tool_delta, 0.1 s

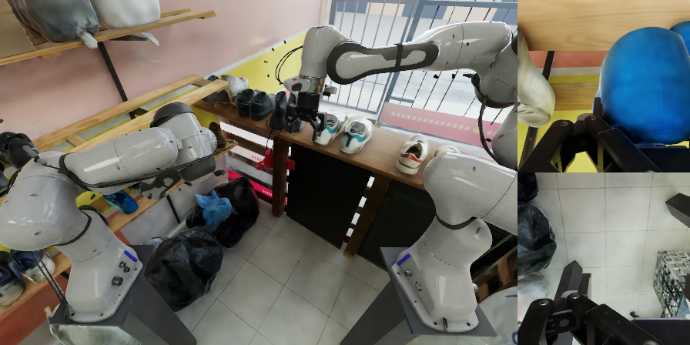R 142 488 724, -8 99 -14, 80 -2 -60, 89. L -617 799 820, -46 81 36, -62 0 -79, 65. Camera 720, -3 67 74, 100 4 0

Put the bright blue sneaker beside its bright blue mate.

R500500500500500500500 L486500507500495500461
